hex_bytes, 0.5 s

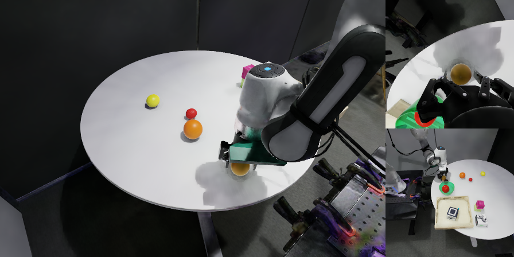R 157 576 410, 0 100 0, -100 0 8, 82. Camera 603, 1 70 71, 100 -1 0

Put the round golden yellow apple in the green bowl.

8097FB7FA7F0811804941
